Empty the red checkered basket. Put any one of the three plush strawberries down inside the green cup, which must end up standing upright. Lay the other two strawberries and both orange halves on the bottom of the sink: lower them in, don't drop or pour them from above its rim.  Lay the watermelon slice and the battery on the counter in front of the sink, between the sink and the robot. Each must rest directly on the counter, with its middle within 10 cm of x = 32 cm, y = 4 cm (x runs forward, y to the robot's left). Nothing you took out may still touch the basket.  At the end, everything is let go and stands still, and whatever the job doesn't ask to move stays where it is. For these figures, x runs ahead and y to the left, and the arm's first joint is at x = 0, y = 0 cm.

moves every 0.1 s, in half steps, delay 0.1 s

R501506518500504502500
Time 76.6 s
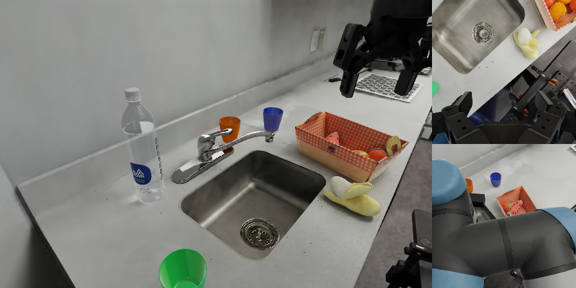C530 R560533343499600500600501509085

R505526566500512506500
R518554633500524510500
R544584690499536514500
R578608722501544518500
R616624725503546520500
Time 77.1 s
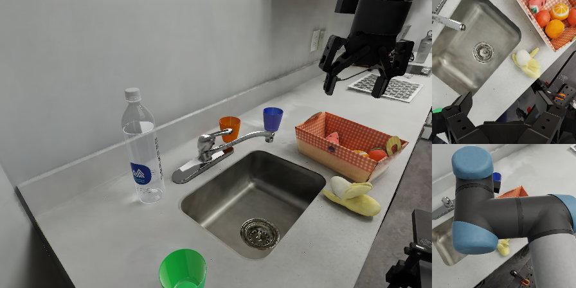C530 R562541363494600501600506496085

R645630707505546520500
R657622669505542516500
R641602620503534514500
R597570568502520508500
R545536526500510504500
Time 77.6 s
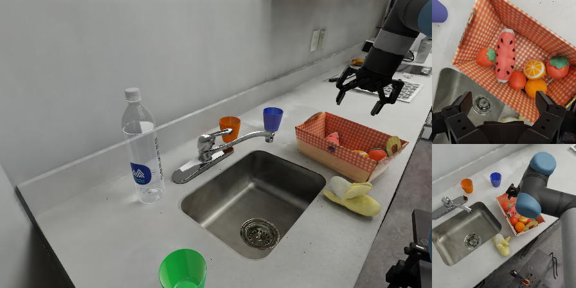C530 R594568409481598511590522463085

R510514502
R500506496
R500506496
R500506496
R500504498
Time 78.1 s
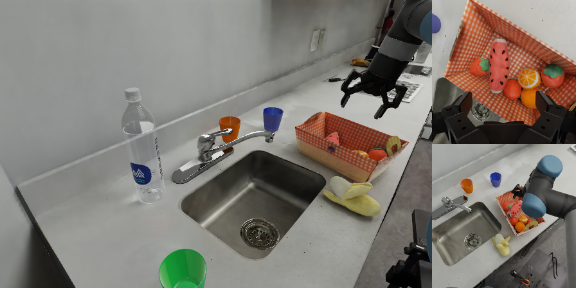C530 R598570411480597512589523460085

hold
hold
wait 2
R498512504500500500486
R494522508500502500486
R491530512500502500488
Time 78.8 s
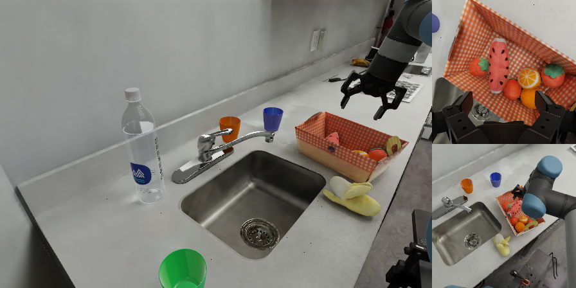C530 R598572411480597511589523460077

R491530514
R491530514500502500500
R491530514
R489530512500504500500
R489528512
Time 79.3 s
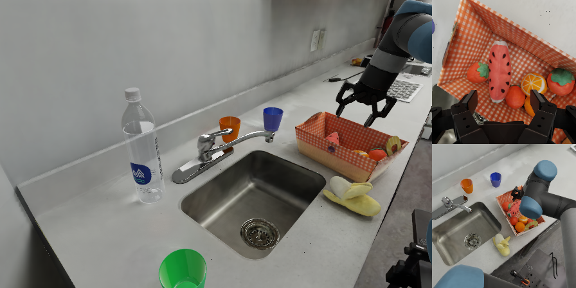C530 R596578414480597511588523458071

R489528512500504500493
R491528512500502498493
R489532512500502498493
R490532510
R490528510500502500500
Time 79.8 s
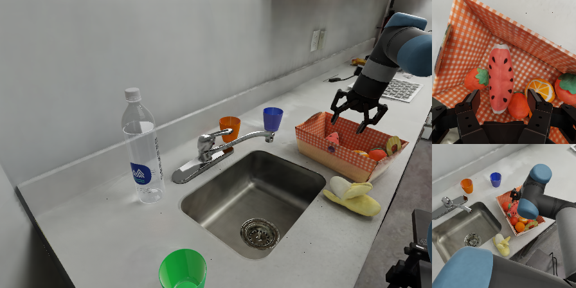C530 R595585417482598512587522456064

R492528508
R492530506
R492532504
R492532504
R490532506
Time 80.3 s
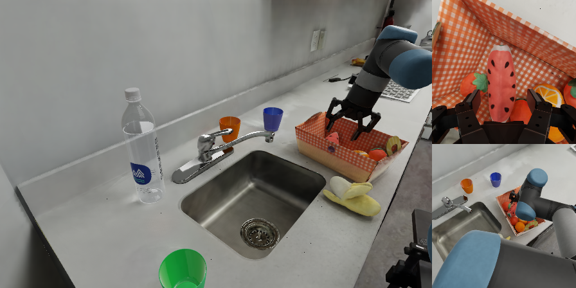C530 R593592418482598512587522456063

R490532506
R490532506
R492532504
R494522502
R496510502
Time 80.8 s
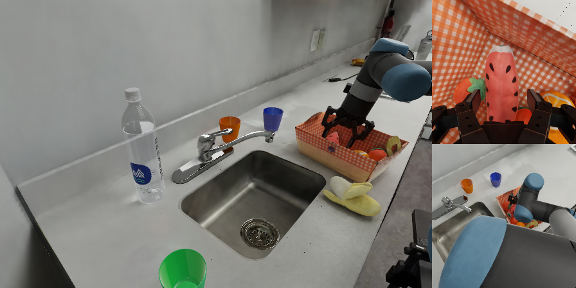C530 R592599419482598512587522456063

R496506502
R496510502
R496510502
R496510502
R496506502500500500460
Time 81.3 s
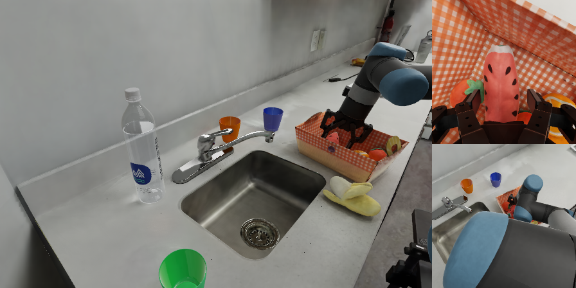C530 R591601419482598512587522456063

R496504500500500500460
R498500500500500500460
R498500500500500500460
R498498502500500500461
R498498502500500500461
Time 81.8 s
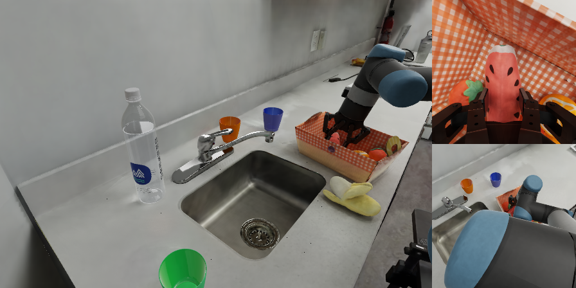C530 R591602419482598512587522455039

R498498502500498500461
hold
hold
hold
hold
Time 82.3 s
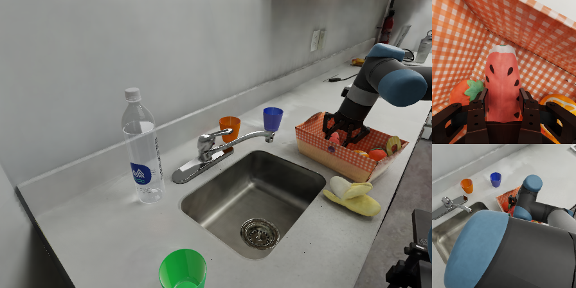C530 R591601419482598511587522456039

R502488498
R504478498
R506466496
R506464498
R508462498
R508462498
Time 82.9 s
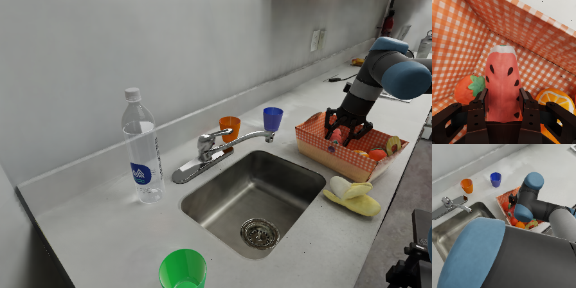C530 R591597419481598511587521456039

R510460498
R508460498
R508460500
R506460500
R506458500
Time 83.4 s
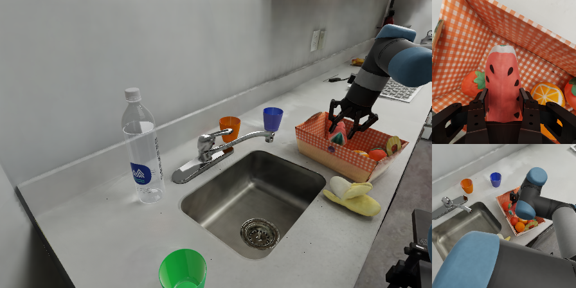C530 R593590418481598511587521456039

R506458500
R506458500
R506460500
R506460500
R506464500
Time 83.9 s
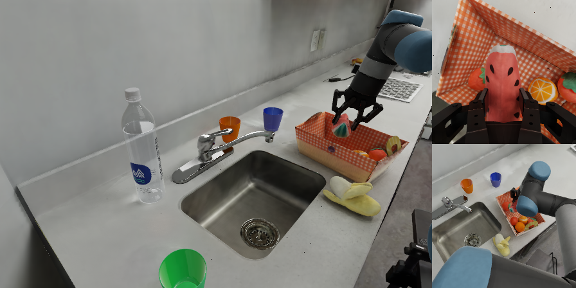C530 R593582417481598511587521456039

R506466502
R504466502
R504474502
R504484500
R504494500
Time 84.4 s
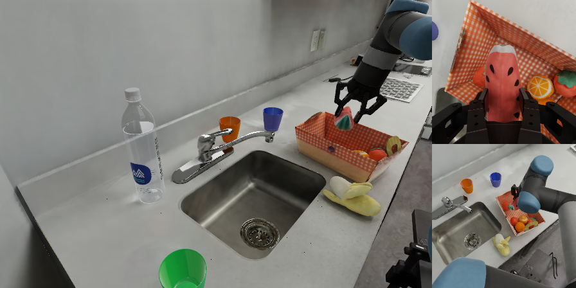C530 R594577417481598511587521456039

R502494500
R502494500
R502494500
hold
hold
hold
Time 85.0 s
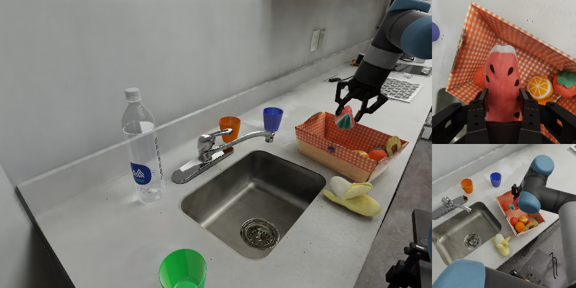C530 R594576417481598511587522456039

hold
R463494468500488500490
R389486393500462500490
R330480320500438500490
R350486323500440500490
R422494400500466500490
R479500471500490500490
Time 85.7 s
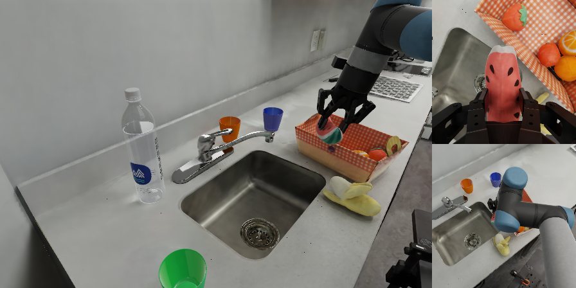C530 R570573391479598505597522485039

hold
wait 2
R485506485
R453522442500498500490
R413542380500494500490
R392562321500492498490
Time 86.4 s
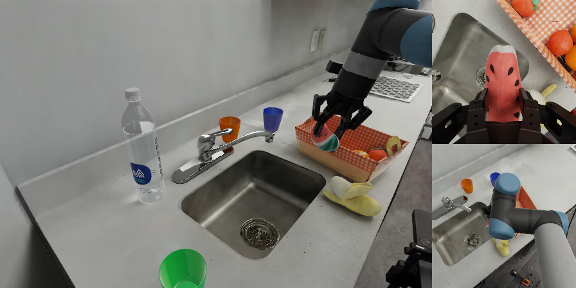C530 R564575383479598505597522488039

R394572283500490498490
R416576268500490500490
R446572279500490502490
R474560319500494502490
R491540381
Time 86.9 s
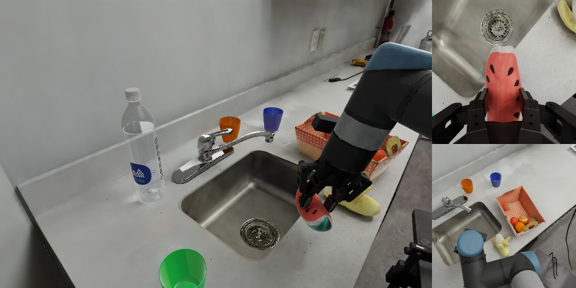C530 R545591336478598503597522495039

R498518446
R499506486
R500500500
hold
hold
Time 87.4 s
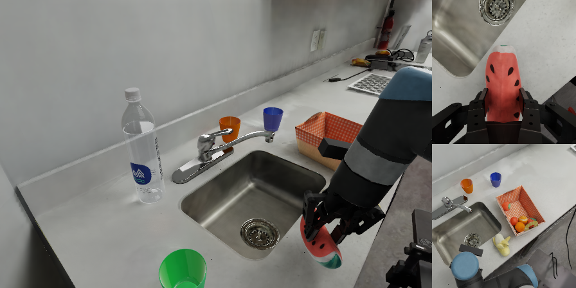C530 R544595325478597503597522496039

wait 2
R500512500
R500524500
R500534500
R500536500
R500526498
R500518498
